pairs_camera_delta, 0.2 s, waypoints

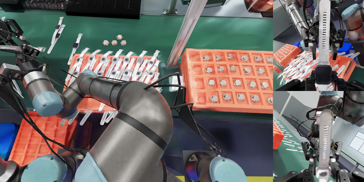R -464 -159 564, -62 -68 40, 64 -73 -25, 40. L -483 -190 601, 77 59 23, -64 73 25, 35. Camera 737, -1 -39 -92

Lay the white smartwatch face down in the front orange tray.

R: position x=-2 y=-4 z=+0 rotation rx=+0.0 ry=-0.1 rz=+0.1 | L: position x=+0 y=+0 z=+0 grip=-25
